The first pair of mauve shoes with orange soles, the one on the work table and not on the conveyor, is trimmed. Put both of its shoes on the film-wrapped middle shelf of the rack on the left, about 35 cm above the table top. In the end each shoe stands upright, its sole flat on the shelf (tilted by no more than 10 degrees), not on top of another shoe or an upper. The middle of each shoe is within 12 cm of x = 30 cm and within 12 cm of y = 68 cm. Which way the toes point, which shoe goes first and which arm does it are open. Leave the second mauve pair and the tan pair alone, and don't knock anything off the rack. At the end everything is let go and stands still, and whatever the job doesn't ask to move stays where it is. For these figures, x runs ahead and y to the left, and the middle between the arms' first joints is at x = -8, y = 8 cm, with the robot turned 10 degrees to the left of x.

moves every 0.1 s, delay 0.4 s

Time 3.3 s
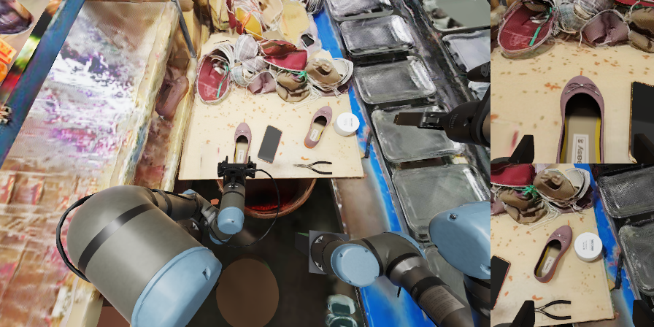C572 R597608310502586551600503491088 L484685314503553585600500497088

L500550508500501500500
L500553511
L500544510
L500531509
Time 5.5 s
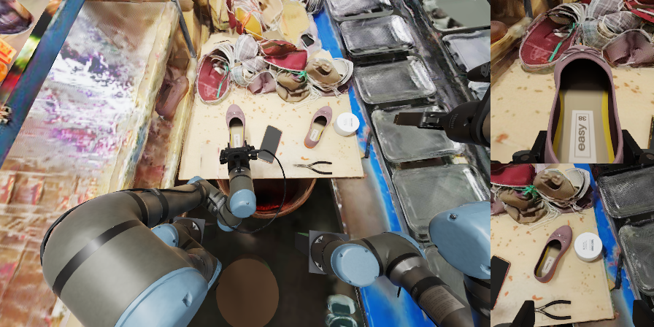C572 R597608310502586551600503491088 L482675327486551585599501516065

L481428528503475500490
L472430527502472500490
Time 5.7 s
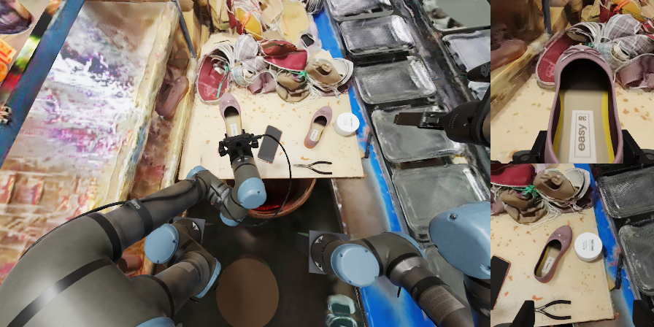C572 R597608310502586551600503491088 L481659333473549582595501531065

L467432525502471501490
L454438518501469500490
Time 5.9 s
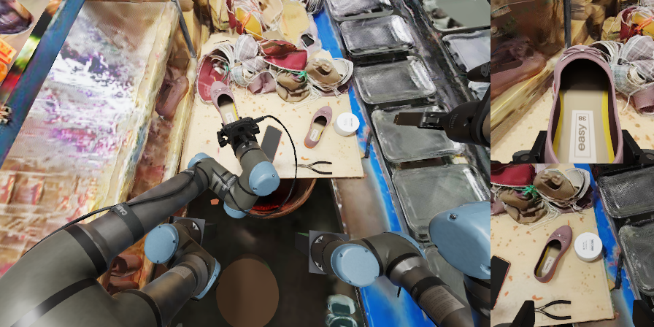C572 R597608310502586551600503491088 L479649337464548580591501541065

L446444511501469500490
L434459496500472499490
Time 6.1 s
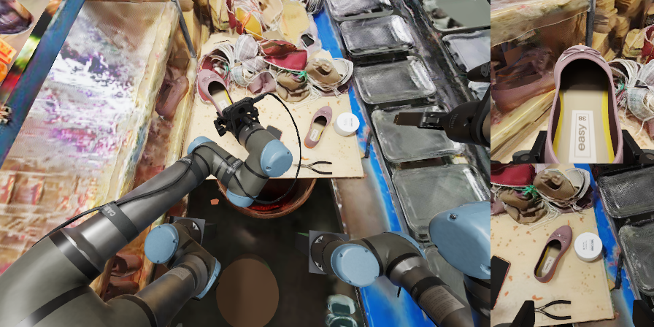C572 R597608310502586551600503491088 L474633343448547571581501558065

L431468485500476498490
L428483472499482498490
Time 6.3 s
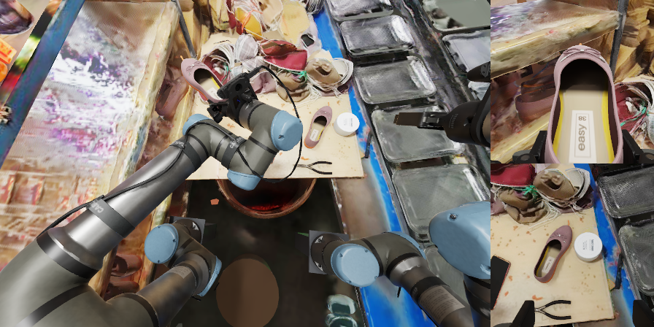C572 R597608310502586551600503491088 L469624346438547563572501569065

L429488468500485497490
L429497465499489498490
